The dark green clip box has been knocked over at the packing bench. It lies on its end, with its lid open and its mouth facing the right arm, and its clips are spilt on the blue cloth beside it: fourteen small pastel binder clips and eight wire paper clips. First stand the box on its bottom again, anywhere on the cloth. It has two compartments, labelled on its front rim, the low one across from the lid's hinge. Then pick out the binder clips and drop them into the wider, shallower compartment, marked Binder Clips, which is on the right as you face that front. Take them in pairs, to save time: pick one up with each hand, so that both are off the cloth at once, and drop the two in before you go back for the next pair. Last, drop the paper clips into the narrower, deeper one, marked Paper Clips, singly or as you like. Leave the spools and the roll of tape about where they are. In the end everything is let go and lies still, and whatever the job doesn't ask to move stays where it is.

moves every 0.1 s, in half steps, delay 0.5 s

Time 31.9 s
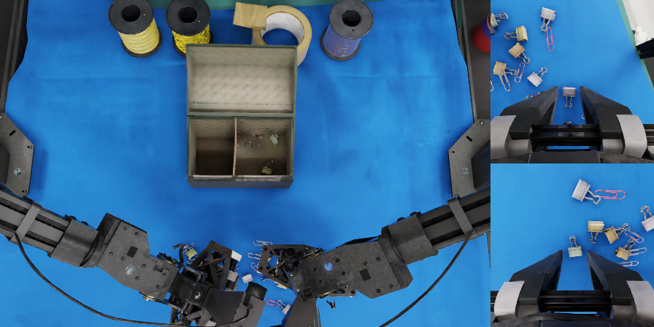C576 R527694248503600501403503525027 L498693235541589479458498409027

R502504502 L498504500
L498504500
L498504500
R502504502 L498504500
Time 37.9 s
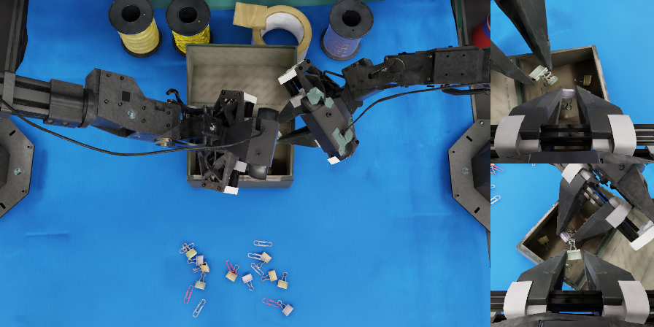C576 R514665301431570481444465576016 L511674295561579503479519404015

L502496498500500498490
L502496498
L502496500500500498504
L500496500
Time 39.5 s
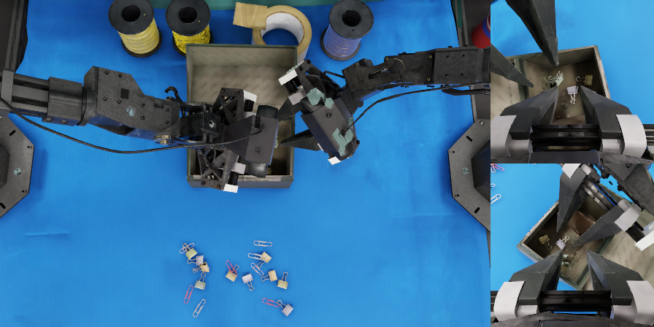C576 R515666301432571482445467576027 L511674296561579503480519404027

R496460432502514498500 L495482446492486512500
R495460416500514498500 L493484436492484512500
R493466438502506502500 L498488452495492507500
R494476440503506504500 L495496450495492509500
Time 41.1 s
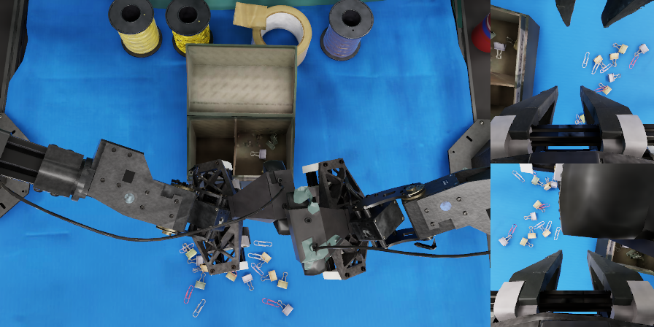C576 R520661264445584502481485597027 L502670265534594502516496401027

R493524438498514502500 L498526468498486511500
R497532425498518500500 L496530466496482515500
R498518440498508502500 L497524472498490511500
R496522444498512502500 L496526474498486513500
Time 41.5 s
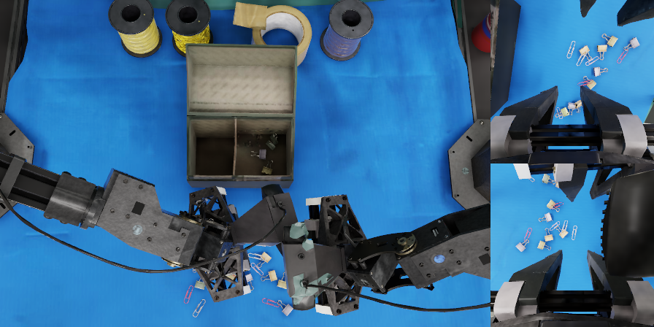C576 R520665255448585507492487599027 L500674257527596501525494403027

R493528448498520502500 L498528476497480517500
R495524450498518502500 L497526480496484515500
R496522456498518502500 L497524482497482517500
R493520463498522502500 L499524484499480516500
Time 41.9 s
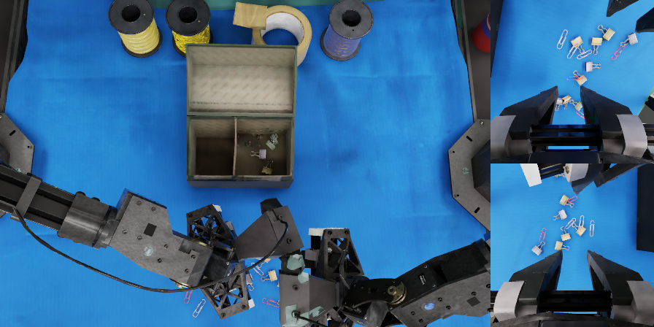C576 R521672246452587512502487599027 L499678252520598501534494406027

R493512471498518502500 L500520488501482516500
R493508473497520505500 L500518490500480512500
R494506475493522507500 L501518492500476512500
R494502479495518507500 L501516492500480510500
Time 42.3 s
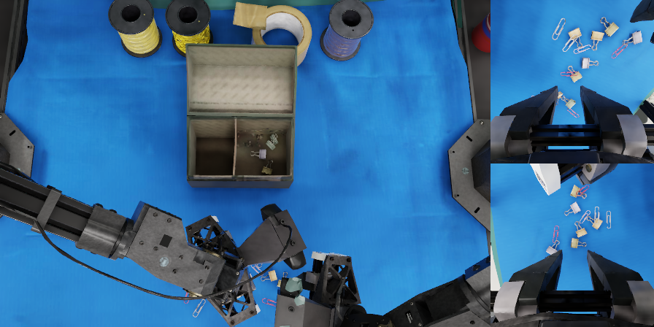C576 R522679239455588518515488598027 L498682248512599500545495411027

R495500481493518507500 L501514496499478506500
R495498481490522510500 L502514498501474504500
R493496483490518510500 L502514498501478504500
R493496483492514510500 L502512498501482504500
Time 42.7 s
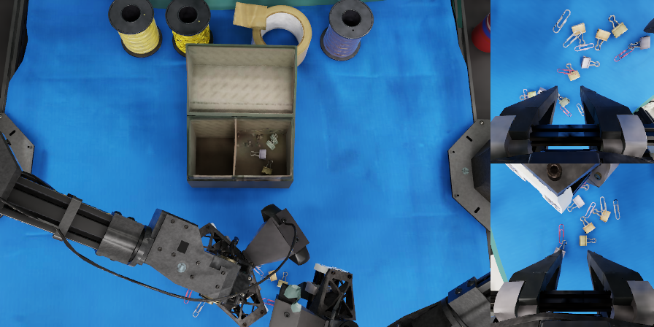C576 R522684237459588524530488595027 L497685247503600500556498417027

R493498483492514510500 L502514500500484502500
R493498481492512510500 L504512499500484502500
R493494483493504509500 L502510500502490502500
R491488483497498509500 L502508502
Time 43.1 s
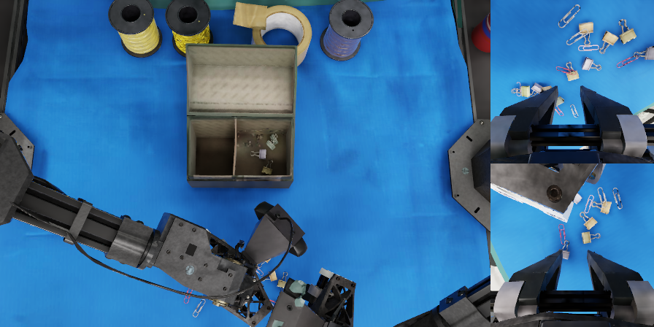C576 R522687236461588526544493590027 L497687246500600500568500427027

R493486485499496506500 L504504499
R496486487499496504500 L504504501
R496486487499496504500 L504504501
R496486487499496504500 L502502502
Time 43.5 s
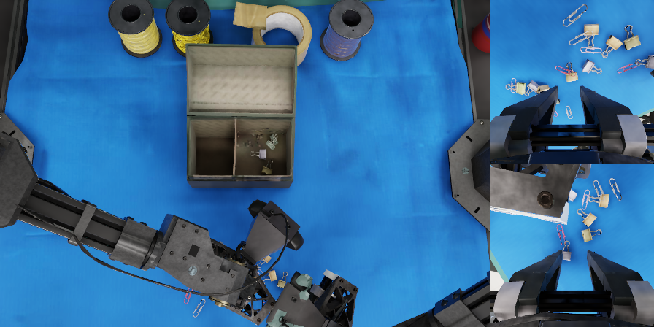C576 R522689235462588527554498584027 L497688245499600499575501434027

R494486489499496504500
R495488493
R497490494
R497492496
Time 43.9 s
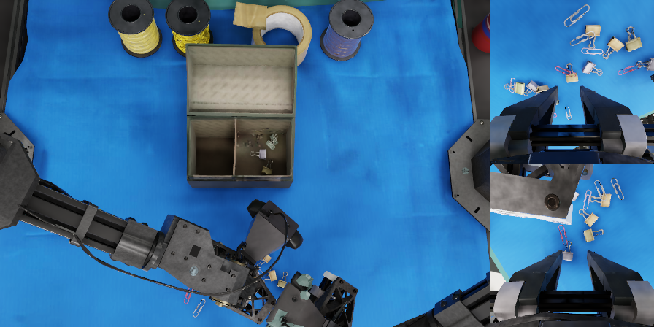C576 R522689235461588526554499584027 L497689245499600500576501435027

R497492496
R498494498
R498494500
hold
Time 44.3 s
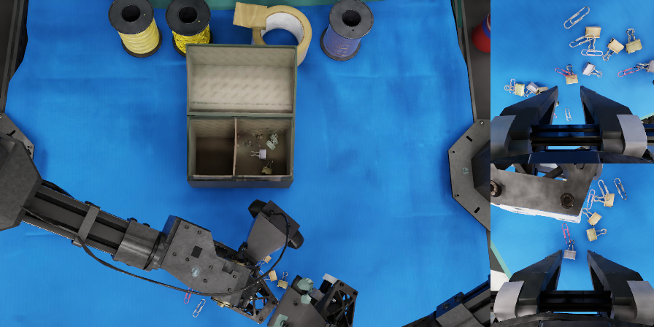C576 R522689234460588526553499585027 L497689246498600500576501435027

hold
hold
hold
R503508495498500498500 L499508496498498500500
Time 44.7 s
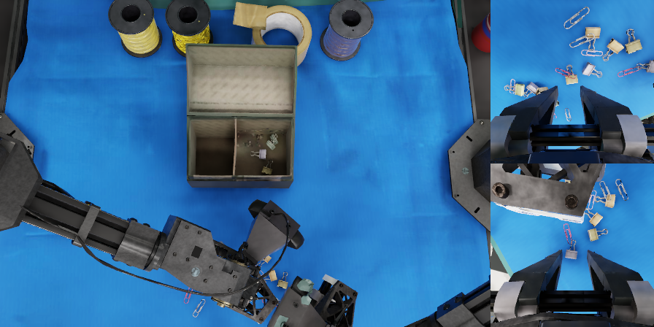C576 R521688233459588525552500585027 L497689246498600500576501435027

R506514489493500497500 L498514490494496501500
R507514491495500497500 L496514490496496503500
R504520497 L499514496
R504524499 L498518498
R505526503 L498514498
R507530503 L498514500
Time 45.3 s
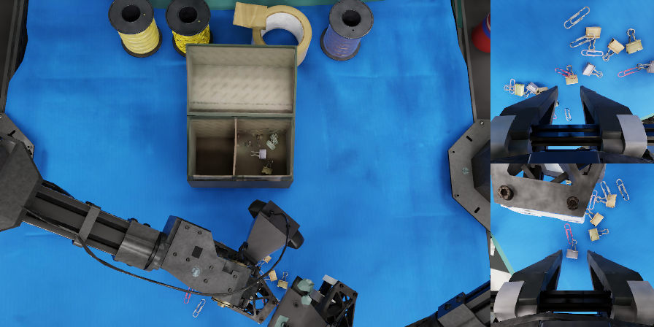C576 R521688233459588524552501585027 L497689245498600500576501435027

R505534505503502495500 L498516500
R507532507505502495500 L496514499
R505532507505502495500 L496514501
R505532505 L496516501
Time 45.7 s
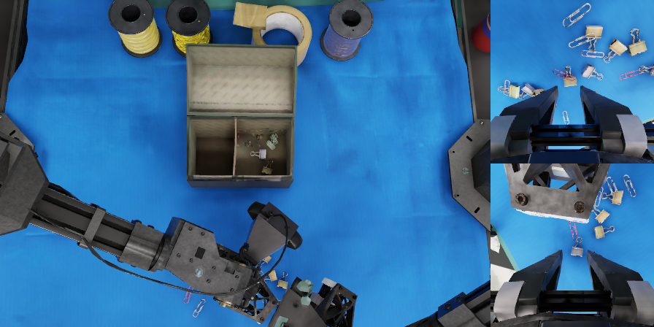C576 R521688231459589521552503585027 L497692245497600499577501436027

R505526503 L496514501
R503520504 L496508501
R503518504 L496504501
R505518503 L494504501
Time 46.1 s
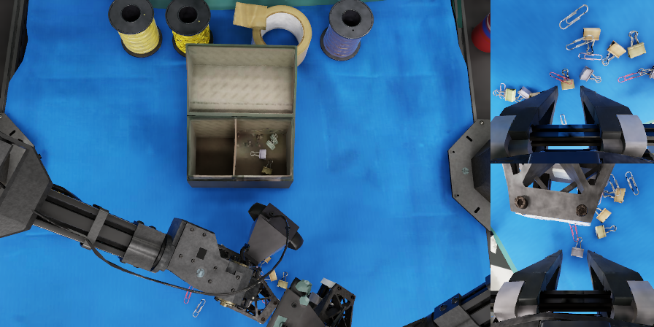C576 R521691231459589522552503585027 L498694245498600499577501436027

R505518503 L494504501
R505518503 L494504501
R504514501 L494504501
R502508502 L494504501
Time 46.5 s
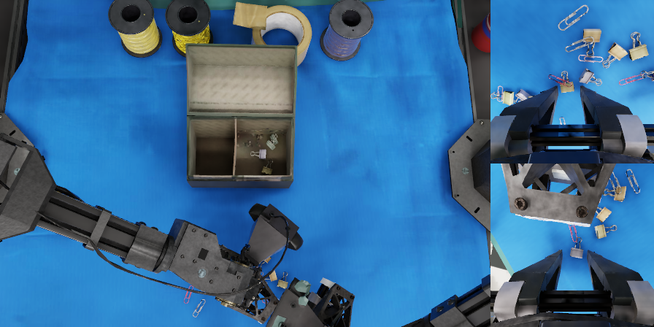C576 R521692231460589523552502585027 L498695244498600499577501436027

hold
hold
hold
hold
R500502500500500500481 L500500500500500502482
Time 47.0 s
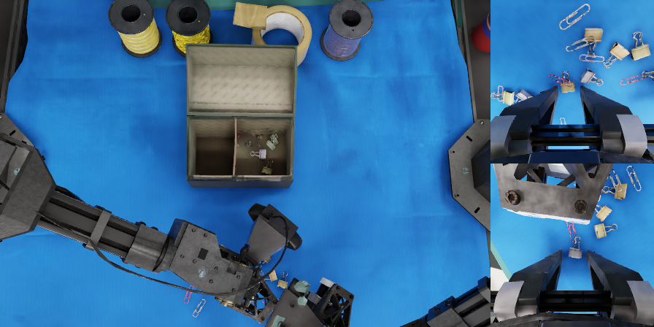C576 R522694232461589523553501585027 L498695245498600499577501436027

R500502500500500500481 L500500500500500502482
R500500502500500500490 L500500500500500502489
R500502502500500500493 L502500500500500500494
R500502502500500500493 L502502498500500500494
R500502502500500498493 L504500499500500500494
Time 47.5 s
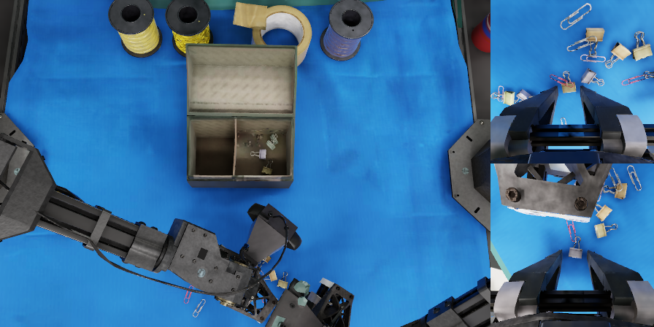C576 R522694232461589524552501585023 L497695245497600499577501436024

R502496502 L502494498
R502490502 L502488500
R500478502 L502476498
R500466502 L504466499
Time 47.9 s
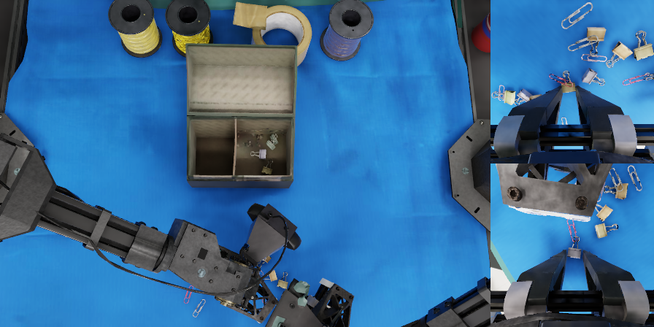C576 R522694231460589523552501585016 L497695245497600499577502436016

R498456500 L506456497
R493444497 L508448497
R491452495497500505490 L510452496497500492490
R491466495497500505490 L510462496497500492490
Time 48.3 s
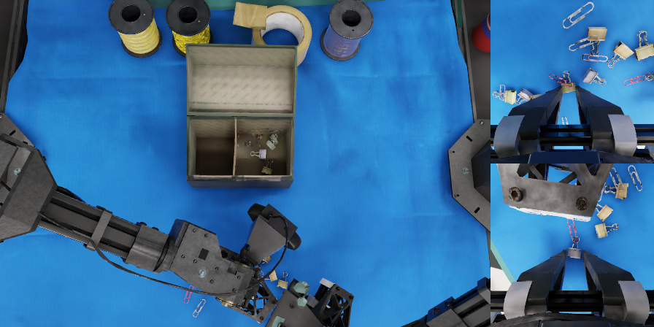C576 R522694231461589524552500585016 L497695245495600499577503436016

R491474495 L508472497497500494490
R491476495497498505490 L508476499
R491476495497498505490 L508476497
R491476495 L508478497
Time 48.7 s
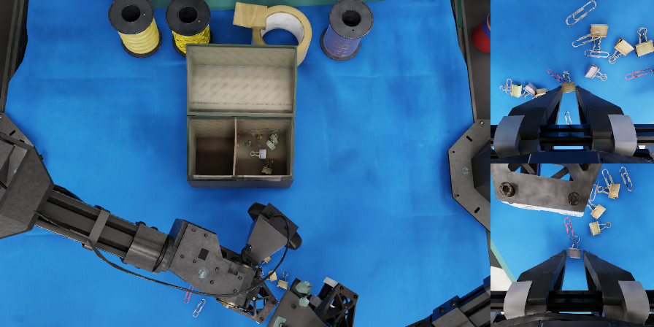C576 R523691232463590525553498585016 L496692245494600500577505436016

R493482497 L508482499
R496488499 L504488499
R498494500 L502494500
hold
